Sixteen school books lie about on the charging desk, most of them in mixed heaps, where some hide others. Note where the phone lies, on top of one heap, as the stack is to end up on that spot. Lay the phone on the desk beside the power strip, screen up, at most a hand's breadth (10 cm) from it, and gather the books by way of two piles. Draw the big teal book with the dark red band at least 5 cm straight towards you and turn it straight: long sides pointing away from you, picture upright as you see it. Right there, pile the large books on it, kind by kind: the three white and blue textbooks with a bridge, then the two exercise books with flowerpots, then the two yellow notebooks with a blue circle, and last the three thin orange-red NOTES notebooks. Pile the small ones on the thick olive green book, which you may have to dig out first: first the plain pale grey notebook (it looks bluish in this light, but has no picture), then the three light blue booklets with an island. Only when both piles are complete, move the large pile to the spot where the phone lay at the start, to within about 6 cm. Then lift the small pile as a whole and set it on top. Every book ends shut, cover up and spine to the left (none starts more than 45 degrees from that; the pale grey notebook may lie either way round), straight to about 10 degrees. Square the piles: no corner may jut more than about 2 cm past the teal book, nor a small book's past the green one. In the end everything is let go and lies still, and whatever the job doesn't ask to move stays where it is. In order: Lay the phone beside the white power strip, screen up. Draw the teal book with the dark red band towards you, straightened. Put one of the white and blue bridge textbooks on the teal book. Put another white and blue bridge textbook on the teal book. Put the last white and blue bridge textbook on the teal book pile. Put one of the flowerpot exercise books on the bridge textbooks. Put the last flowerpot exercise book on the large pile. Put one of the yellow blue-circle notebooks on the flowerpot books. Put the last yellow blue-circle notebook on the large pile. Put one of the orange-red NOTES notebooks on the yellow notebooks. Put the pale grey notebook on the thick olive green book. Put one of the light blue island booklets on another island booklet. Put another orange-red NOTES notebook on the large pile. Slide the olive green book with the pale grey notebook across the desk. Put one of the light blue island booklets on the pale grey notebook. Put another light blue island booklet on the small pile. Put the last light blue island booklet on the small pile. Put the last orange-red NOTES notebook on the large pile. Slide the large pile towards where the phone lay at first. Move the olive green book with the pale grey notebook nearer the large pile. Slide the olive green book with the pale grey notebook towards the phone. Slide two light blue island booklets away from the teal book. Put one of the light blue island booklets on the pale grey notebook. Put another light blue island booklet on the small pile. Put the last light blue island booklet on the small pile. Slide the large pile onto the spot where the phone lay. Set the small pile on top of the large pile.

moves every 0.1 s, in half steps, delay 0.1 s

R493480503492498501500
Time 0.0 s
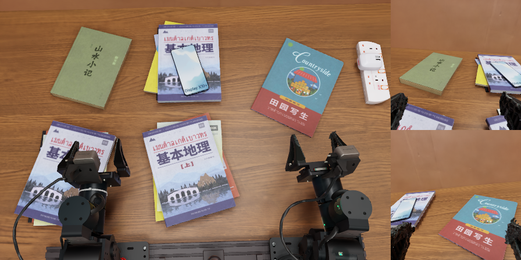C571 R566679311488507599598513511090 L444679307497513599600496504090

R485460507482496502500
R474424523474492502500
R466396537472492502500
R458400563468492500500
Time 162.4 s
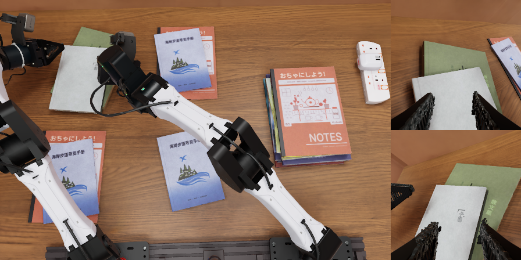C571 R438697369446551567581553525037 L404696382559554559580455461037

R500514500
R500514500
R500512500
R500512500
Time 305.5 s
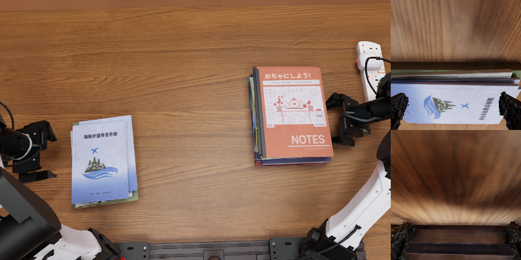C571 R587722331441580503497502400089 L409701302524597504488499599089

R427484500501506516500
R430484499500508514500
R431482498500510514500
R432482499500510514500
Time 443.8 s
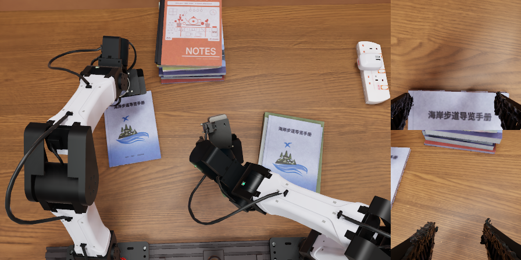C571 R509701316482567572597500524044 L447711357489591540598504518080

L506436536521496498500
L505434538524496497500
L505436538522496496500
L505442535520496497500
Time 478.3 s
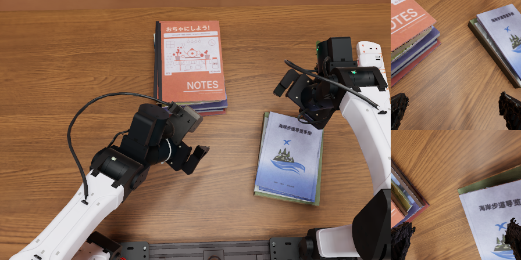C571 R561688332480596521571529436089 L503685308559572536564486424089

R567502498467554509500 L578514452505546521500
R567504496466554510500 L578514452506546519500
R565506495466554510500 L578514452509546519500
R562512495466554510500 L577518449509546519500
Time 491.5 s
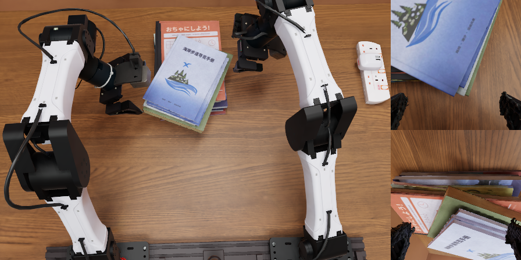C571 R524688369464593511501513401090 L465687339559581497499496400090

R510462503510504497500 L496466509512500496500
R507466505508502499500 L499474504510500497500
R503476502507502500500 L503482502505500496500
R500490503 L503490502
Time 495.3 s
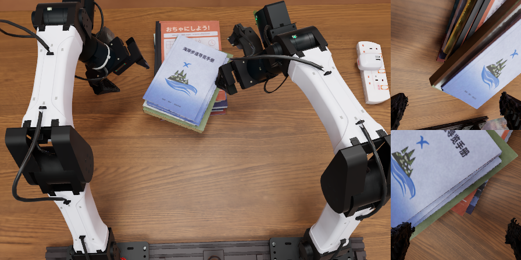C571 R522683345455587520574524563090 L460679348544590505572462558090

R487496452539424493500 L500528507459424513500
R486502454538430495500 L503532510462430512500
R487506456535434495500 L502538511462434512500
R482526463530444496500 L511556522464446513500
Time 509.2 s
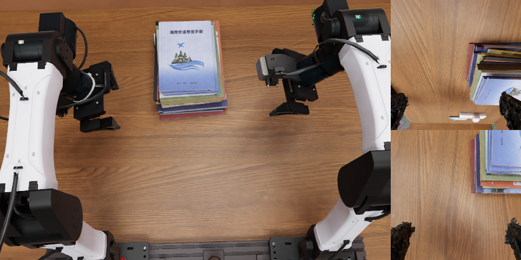C571 R540670331446584495489499599090 L454669323535594505490498600090

hold
hold
hold
hold
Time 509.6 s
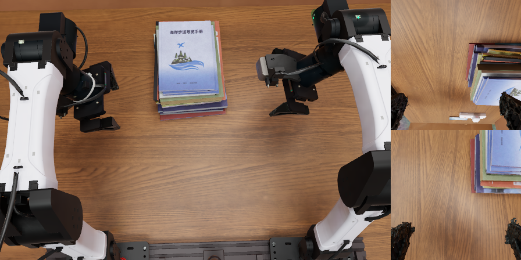C571 R540670331446584495489499599090 L454669323535594505490498600090

done
